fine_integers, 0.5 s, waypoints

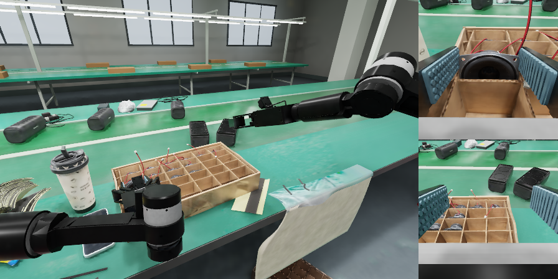R 685 -102 278, 80 45 -40, 48 -88 -1, 82. L 606 235 96, 83 47 -29, 49 -87 0, 62. Base. Camera 97 0 495, 90 0 -43, 0 -100 1
68531,-10161,27840,-23383,-5933,-15355,8198,60562,23540,9610,-22282,-5911,-16523,6223,0,0,0

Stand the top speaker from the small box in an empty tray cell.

68532,-10169,27867,-23367,-5918,-15380,8410,60540,23531,9170,-22296,-5907,-16507,7736,-2,2,-1
